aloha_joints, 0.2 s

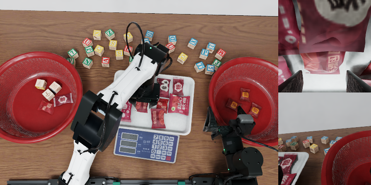R joints 3 0 2 -6 -1 5, 240 -237 186, 100 6 -7, 5 -100 -9, 100. L joints -35 125 107 -87 9 -27, 282 25 105, -30 2 -96, -10 -99 1, 49. Camera 27 70 913, 35 -4 -94, -1 -100 4
[-0.617, 2.179, 1.872, -1.524, 0.154, -0.479, 0.49, 0.050, 0.005, 0.027, -0.100, -0.025, 0.095, 1.00]

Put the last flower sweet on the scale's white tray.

[-0.591, 2.149, 1.978, -1.613, 0.151, -0.504, 0.51, 0.050, 0.005, 0.027, -0.100, -0.025, 0.095, 1.00]
